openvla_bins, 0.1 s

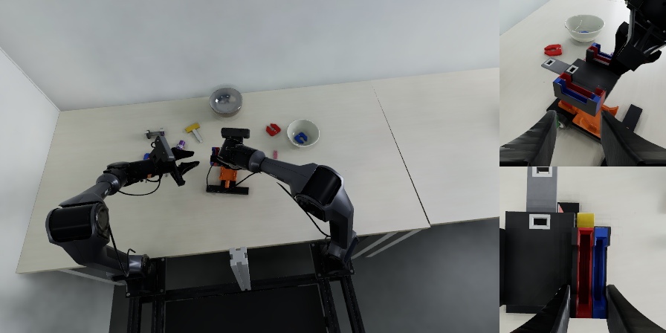R -40 -13 975, 3 11 99, 100 6 -3, 26. L -190 -25 938, 78 -19 60, 48 80 -37, 35. Camera 998, -1 -47 -88

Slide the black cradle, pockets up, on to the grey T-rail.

128 127 128 128 128 128 1 128 128 128 128 128 128 88
